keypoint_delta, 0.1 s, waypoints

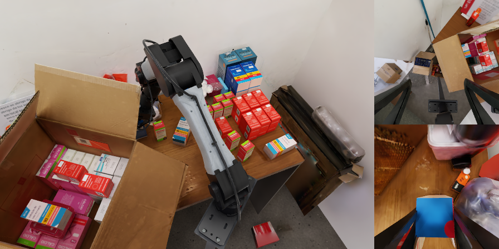R -205 743 549, -48 84 -23, -37 4 93, 52. L -398 340 -88, -38 89 23, 52 0 86, 98. Camera 831, -1 81 58, 100 1 0

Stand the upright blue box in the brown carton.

R499470500500500504504500496 L500500500502499504497500497
